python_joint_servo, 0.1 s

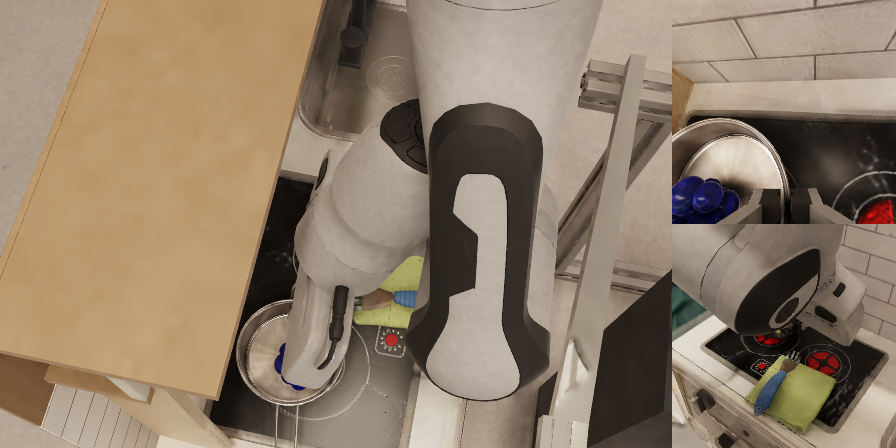R joints -23 39 19 -154 -7 209 38, 415 39 45, 32 21 -92, 9 -98 -19, 6. Camera 332 261 808, 8 -37 -92, -98 -21 0
arm.servo_j([-0.393, 0.685, 0.326, -2.688, -0.116, 3.644, 0.671])
arm.gripper.move(0.006)

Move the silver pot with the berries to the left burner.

arm.servo_j([-0.351, 0.723, 0.297, -2.671, -0.081, 3.686, 0.663])
arm.gripper.move(0.000)
